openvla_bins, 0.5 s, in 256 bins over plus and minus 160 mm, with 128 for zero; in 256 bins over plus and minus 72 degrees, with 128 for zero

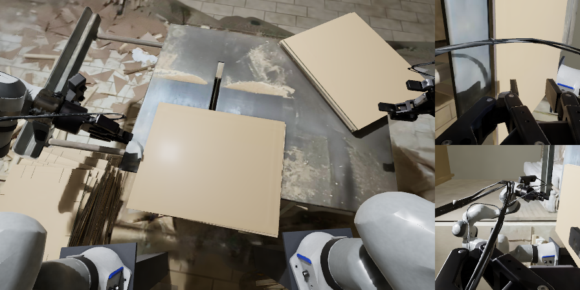R 398 -109 507, -99 -12 1, -4 39 92, 80. L -259 -19 638, 82 35 46, 55 -23 -80, 36. Camera 676, 3 -38 -92

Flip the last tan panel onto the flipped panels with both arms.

128 128 128 128 128 128 233 127 126 124 128 128 128 106
